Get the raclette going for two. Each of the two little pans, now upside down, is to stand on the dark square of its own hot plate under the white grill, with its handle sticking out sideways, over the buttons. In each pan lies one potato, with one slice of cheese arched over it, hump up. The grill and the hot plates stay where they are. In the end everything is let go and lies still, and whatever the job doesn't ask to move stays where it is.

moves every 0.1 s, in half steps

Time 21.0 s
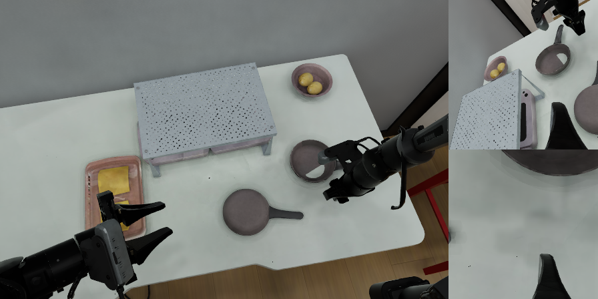C565 R569700314496600508589500545041 L477639284580535549521560423039

R434494483526406513500
R427494477524408521500
R420492472521408527500
R415490467519412537500
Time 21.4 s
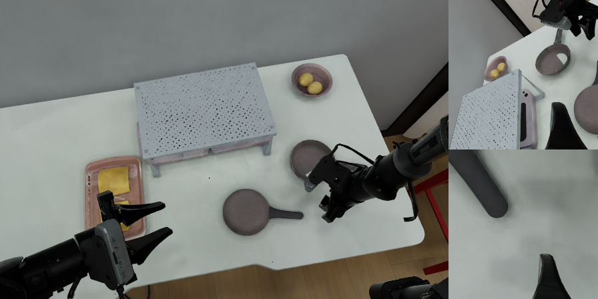C565 R560700308480597513556500583041 L477639284580535549521560423039

R412490462516414542500
R419488467515422548500
R428488471514430550500
R446486483512448543500
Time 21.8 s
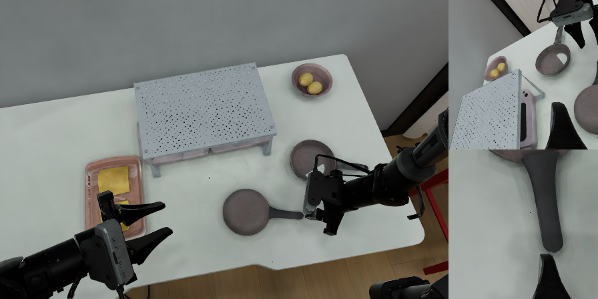C565 R550699303454589507519503598041 L477639284580535549521560423039

R461486492509462535500
R475490501506478522500
R482492507505488513500
R486494509504494509500
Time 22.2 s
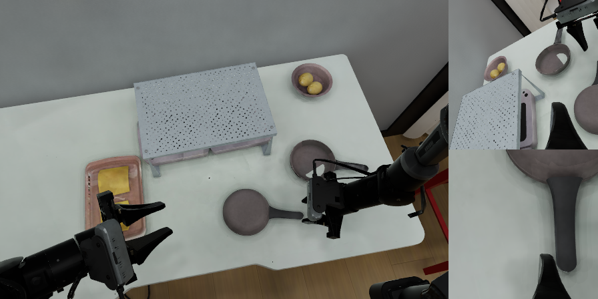C565 R548698301446584502508503600041 L477639284580535549521560423039

R488494508504496509500
R488494508505498507500
R488494508505498507500
R490496508503498505500
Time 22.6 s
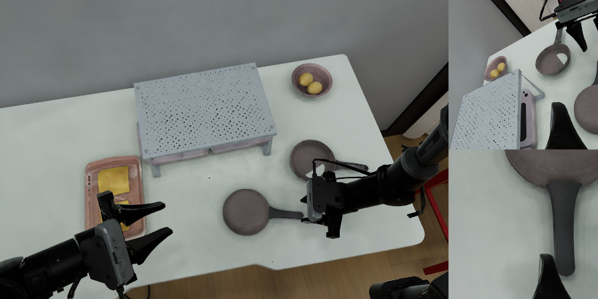C565 R547697301444583502506502600041 L477639284580535549521560423039

R493498507
R497500504
hold
hold
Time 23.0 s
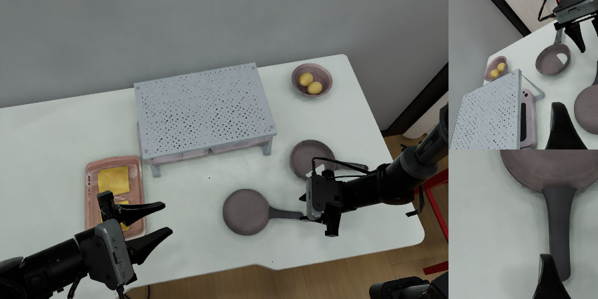C565 R546697302443582503506501600041 L477639284580535549521560423039

hold
R492512500
R485524503
R468548508
R455566511
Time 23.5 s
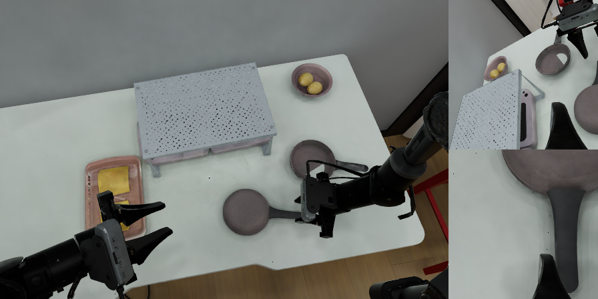C565 R543703302443582501505502600041 L477639284580535549521560423039

R453568511
R457560510
R470542508
R478528506
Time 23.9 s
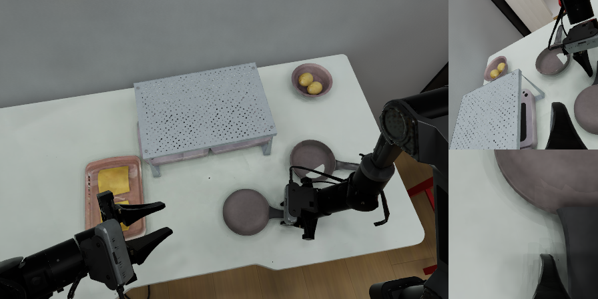C565 R537712302443582502506502600041 L477639284580535549521560423039

R489514506
R495506505
R497502504
hold
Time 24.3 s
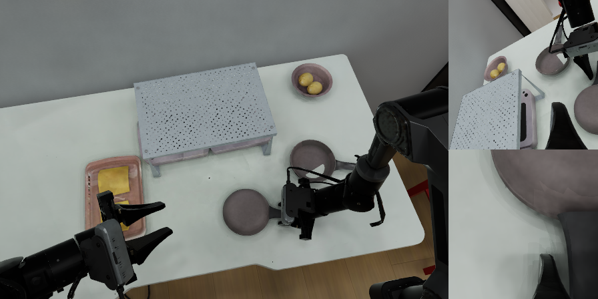C565 R536713303443582502506502600041 L477639284580535549521560423039

hold
hold
R498500500500502500460
R500500500500502500460
R500500500500500500473
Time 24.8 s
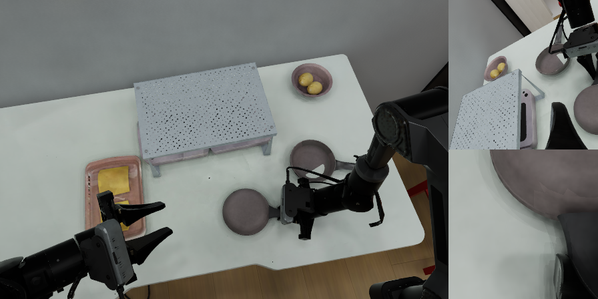C565 R536714303443582503506501600021 L477639284580535549521560423039

R500500500500500500479
R500500500500500500479
R500500500500500500479
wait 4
R500484500 L502498500493498494500
R500468498 L504494499488496489500
R498428498497504504490 L509486498474492476500
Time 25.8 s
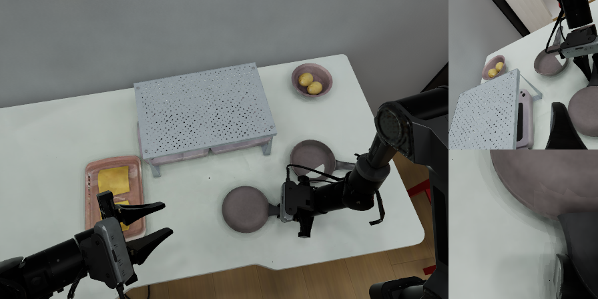C565 R535711304443582504507500600021 L477639284580535549524556421039

R496396489493506507490 L513478498462486466500
R484380470474522519490 L517470497450482453500
R474380458459536531490 L519464498444478446500
R463378452447546540490 L519462496440478441500
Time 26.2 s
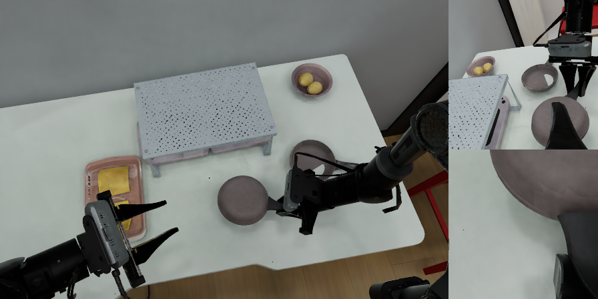C565 R532692301434575502520515597021 L480635283582529550543525414039

R457374452444550546490 L519464496438478441500
R453370458443552550490 L520464494438478441500
R452368464443554550490 L520464494438478441500
R452366474443554550490 L517464495438476441500
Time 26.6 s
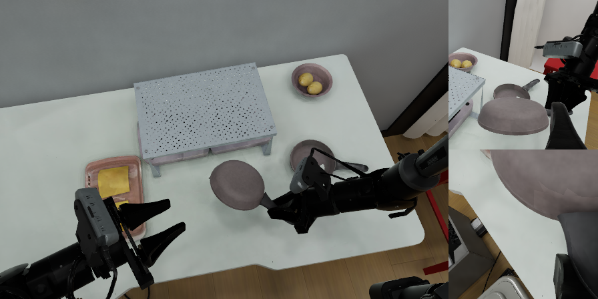C565 R524672296418557504538550578021 L483630283583520553556480420039

R451364482443554550490 L517464495438476443500
R447364491443554550490 L515466497436476442500
R447364498443554550490 L515470499436476444500
R447366508443556550490 L512472500436476444500
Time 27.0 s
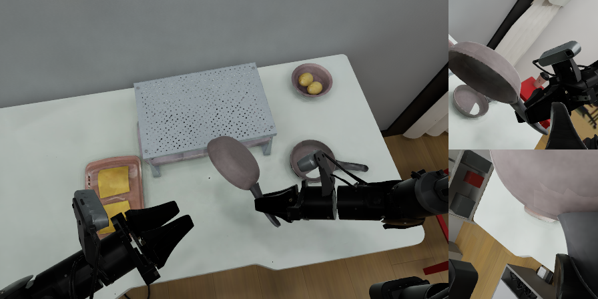C565 R516651295409537516540580545021 L486624282580513558552437442039

R450366516443556550490 L512472500436476444500
R450368525443556550490 L512472500438474445500
R451370531441556549490 L512472500438474445500
R454378538444554546490 L512474500438474445500
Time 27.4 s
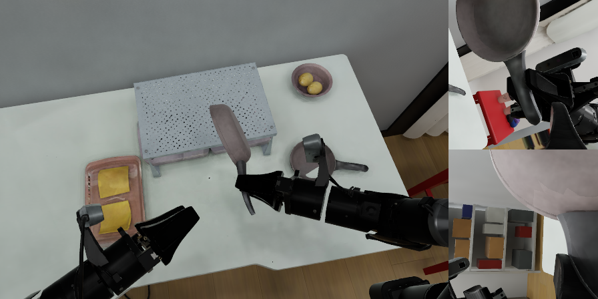C565 R507631298409521535525597506021 L489619281575510565533409476039

R457380540449552543490 L512472502436474444500
R471408533461540533490 L511468504441476447500
R481434525473530523490 L511468506447478451500
R493462515485516513490 L507474506460484463500
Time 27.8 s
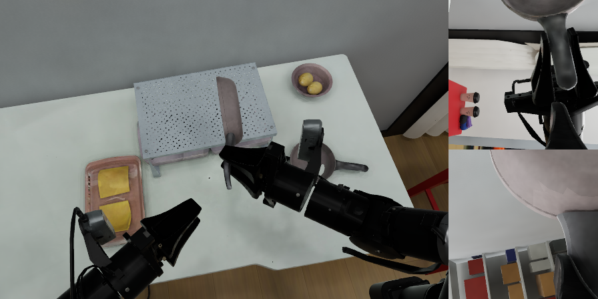C565 R501618303415516551507598482021 L491616281569513572506401512039

R496476507494508507490 L505480503473488474500
R500482502 L504486503488494487500
R500482500 L504488503
R498482500 L502490502
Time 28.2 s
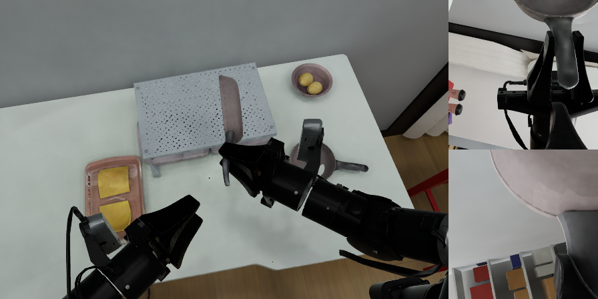C565 R501618304416516552506598479021 L491615281566514573496403522039

R498482500 L504488503
R500486500 L504488501
R500492500 L504488501
L504492501
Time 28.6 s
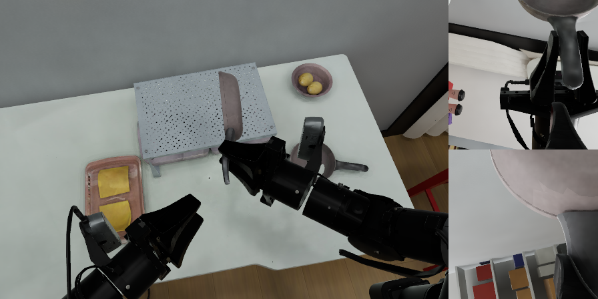C565 R501616304416515553505598480021 L491614282567513573497402520039

L502496500
hold
hold
L508498512
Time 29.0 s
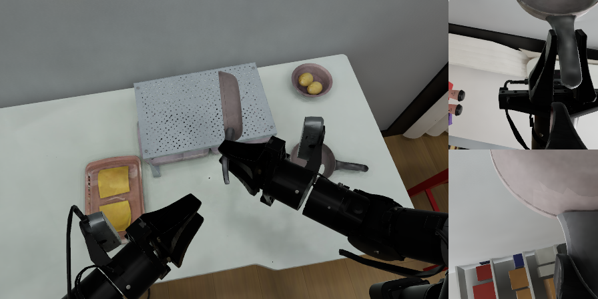C565 R501616304416515553505598481021 L492613282567513573497402520039

L518500522
L536504544
L551506561
L553508562
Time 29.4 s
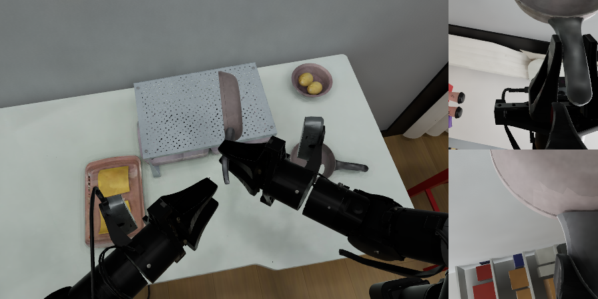C565 R501616304416515553505598481021 L498614288567514573498402520039

L548506557
L533504541
L521506529
L511504516
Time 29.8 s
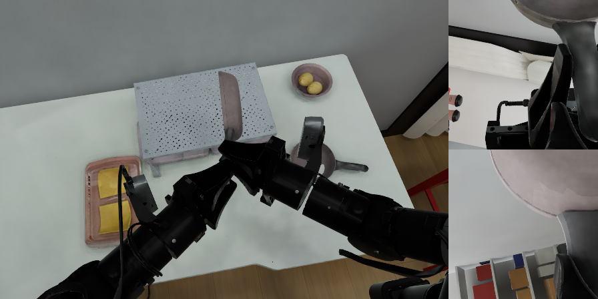C565 R501616304416515553505598481021 L503615295567513573498402520039

L504504509
L501504506
L499504504
L499502504
L499502504
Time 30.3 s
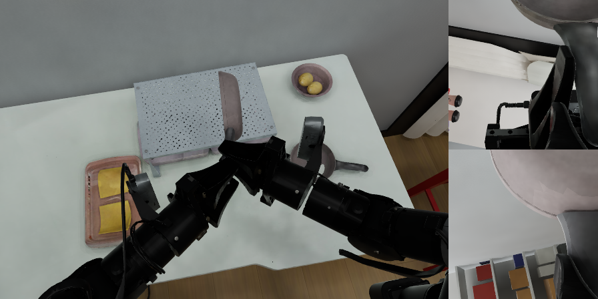C565 R501616304416515553505598481021 L504615295567513573498402520039

L499502504498500498461
L500502502500500498461
L500500500500500498476
L500500500500500498482
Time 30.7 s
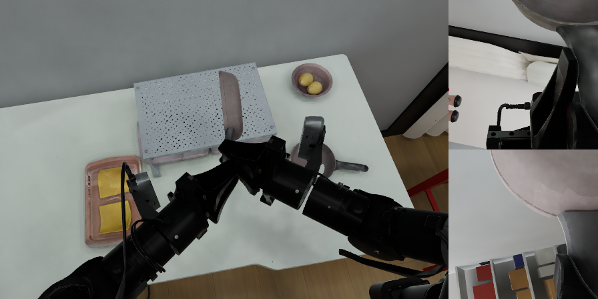C565 R501616304416514553505598481021 L504615296567513573497402520019

L498500500500500498482
L498500500500500498482
hold
hold
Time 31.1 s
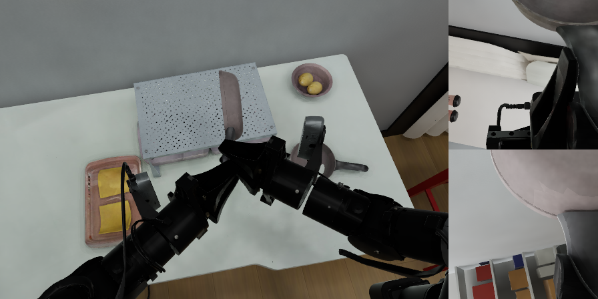C565 R501616304416514553505598481021 L504615296567513573497402520019

hold
hold
R500500500500500500520
R500500500500500500520
R500500500500500500516
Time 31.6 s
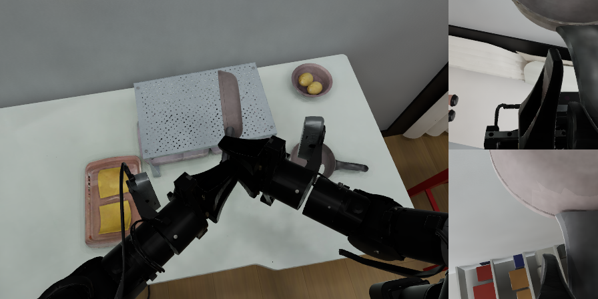C565 R501616304416515553505598480038 L504615296567512573495402520019

hold
hold
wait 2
R514498493
R526498485
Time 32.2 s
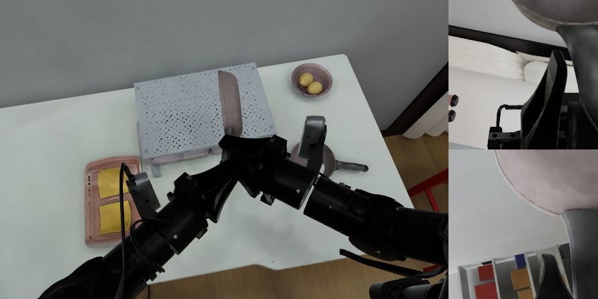C565 R502614303416513553503598481039 L504615296567512573496402520019

R563504472502502492500 L498512500503504507490
R595516464503504484500 L496522501508508512490
R594552511512514460500 L491550504518520524490
R581582565520524439500 L486574507528528534490
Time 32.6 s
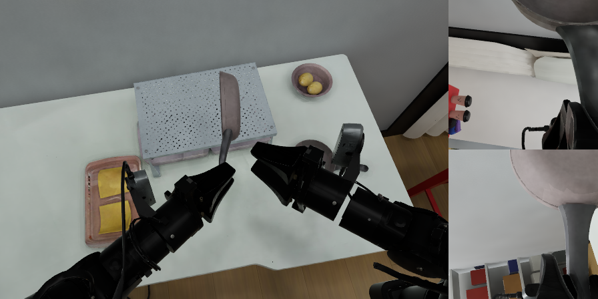C565 R514615302420518557512598487039 L502620297570514570506401514019

R569602602524524421500 L484596507536540544490
R568608616521522415500 L483608505541546549490
R567608622514516411500 L481612502546550554490
R567606622510510410500 L479614502548552555490
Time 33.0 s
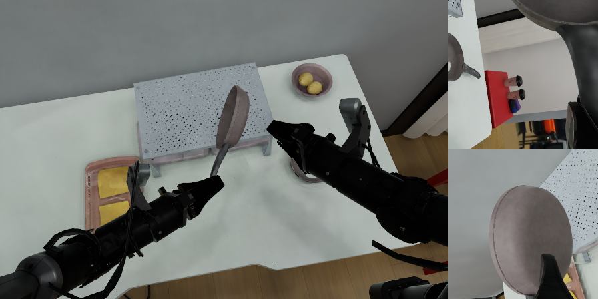C565 R524629320441541569554584496039 L498639298580523556535407488019

R569606622503502415500 L478612506548550555490
R570606620498496418500 L477608512549550553490
R570606618493488423505 L477610514551550553490
R568606616490482429505 L474612515550550555490
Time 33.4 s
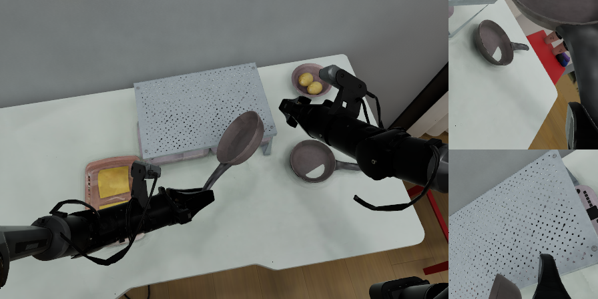C565 R534645341462562569584553498042 L493658300585536539552428454019

R568606616486476436500 L473616515550550557490
R567606613485472442500 L471620514547548559490
R559598602486470450500 L468624516547546559490
R545576570490474467500 L479584512531530539490
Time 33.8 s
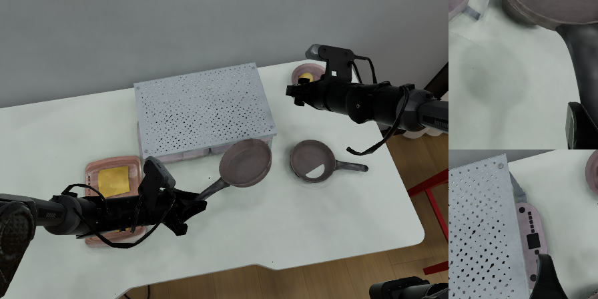C565 R543660361474575561596525509043 L489678301580553528552461424019

R544576574489470471500 L477584514533530539490
R549584589491466474500 L474592517536534544490
R558596608493460472500 L469612520544542554490
R562602608497454473500 L474618517534534544490
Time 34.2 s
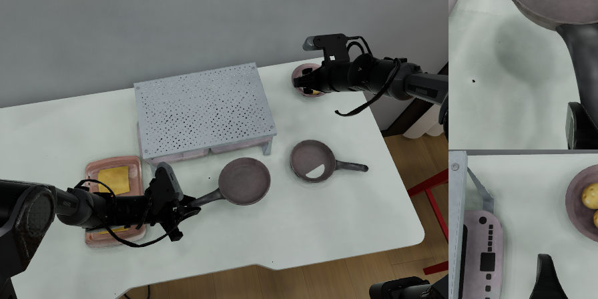C565 R551672377475580555595511528043 L484693303571566524540489409019

R560602608501450476500 L483614513523522529490
R555594601506448479505 L492594509511510515490
R552586594512448480505 L496574507505502507490
R540564567511458486500 L501548506
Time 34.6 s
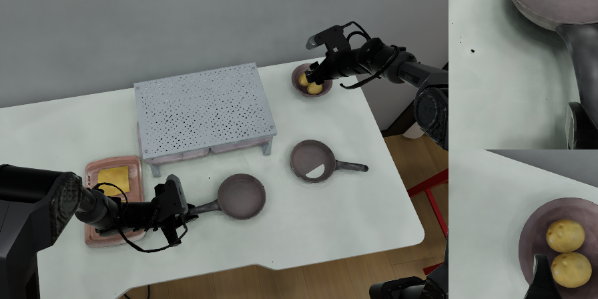C565 R560686395470580553584496554048 L482709303567571523533499406019

R526548544508468491500 L503528507
R511528516500482498500 L505512507
R502518502498492502500 L505504507
R497514493 L505500505
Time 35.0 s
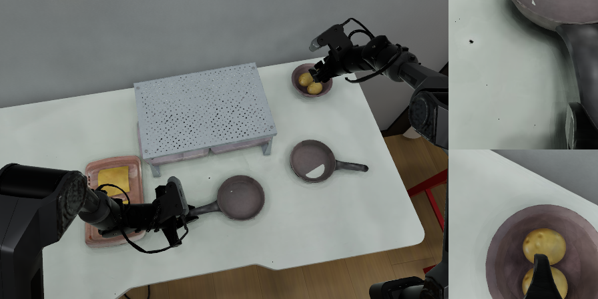C565 R563690400467579552578491562048 L482711303566571523533500406019

R498512491 L505500505
R498512491 L503500505
R498512491 L503500505
R497512493 L504500503498496498523
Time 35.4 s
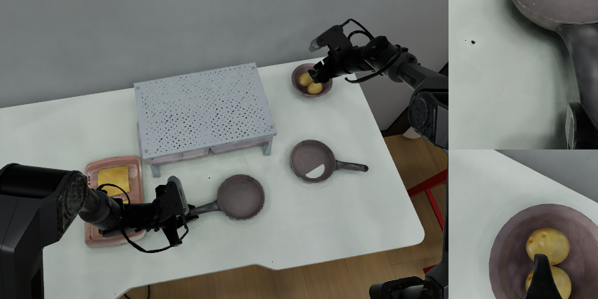C565 R563690400466579551578493562048 L482711304566571523533500406021

R499508496 L504500503498498498523
R498504498 L502500500498498500518
hold
hold
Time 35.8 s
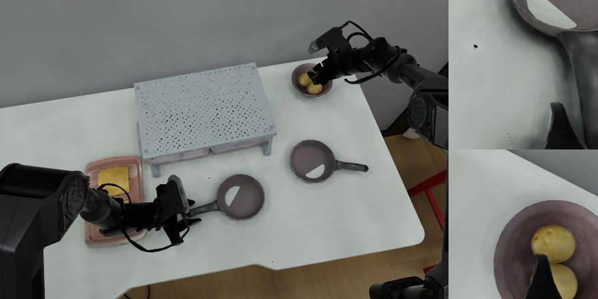C565 R562691399466579550578494563048 L483711304567570524534499406040

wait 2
L491494496
L483488493
L464466487
L447448481
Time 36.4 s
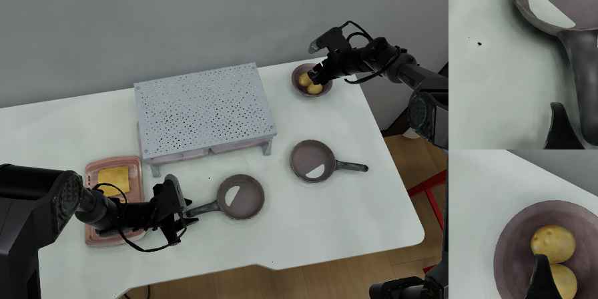C565 R562691399466579550578494563048 L481708304567571524535499406040

L441434478
L443426478
L459440482
L473456484
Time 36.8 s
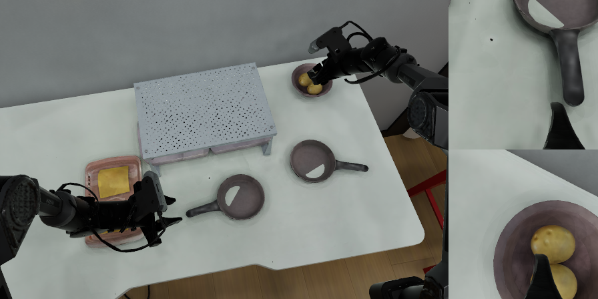C565 R562691399466579550578494563048 L473697301567570525535499406040

L484478489
L489490492
L493496494
L495498495
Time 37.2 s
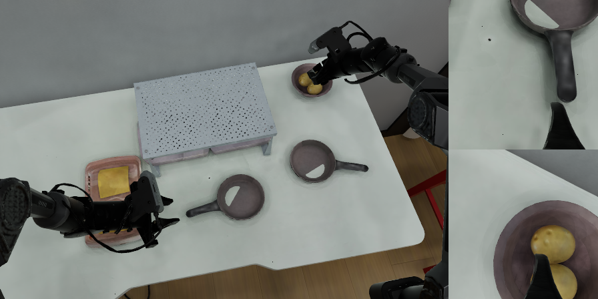C565 R562691399466579550578494563048 L472695301567570524535499406040

L495498495
L495498495
L495498497
L496500499
hold
